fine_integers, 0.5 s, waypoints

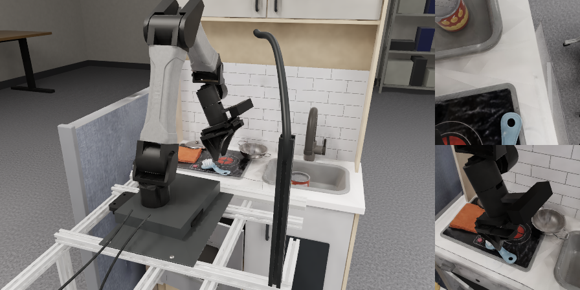R 323 -36 125, -8 -43 -90, -98 18 0, 42. Camera -578 -332 554, 87 29 -39, 32 -95 0
32350,-3628,12476,17725,-21295,4044,4209

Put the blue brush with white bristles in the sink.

32383,-3582,9679,17745,-21269,4053,4176
